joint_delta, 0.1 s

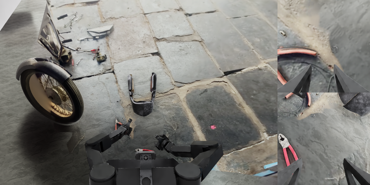R joints -42 44 105 -98 -47 -30 11, 358 -144 175, 58 42 -70, 73 -66 20, 72. L joints 41 -21 -84 58 62 11 -26, 487 104 96, 42 -27 -87, -52 -85 2, 38. Camera -82 49 1559, 55 -3 -83, -2 -100 2

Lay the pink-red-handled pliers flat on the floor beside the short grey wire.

R493475516533501538505501 L527440490564492475477502
